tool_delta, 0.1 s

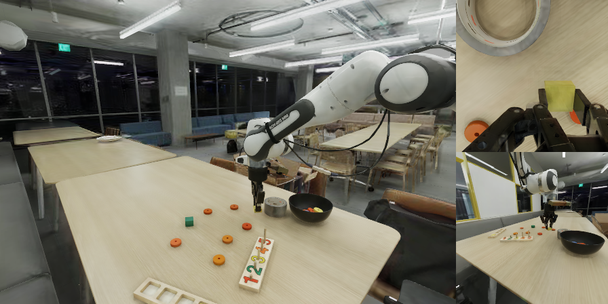R 113 420 800, 1 100 -3, 8 -3 -100, 30. Camera 482, 0 24 97, 100 1 0

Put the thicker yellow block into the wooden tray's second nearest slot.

R501502496501500500470
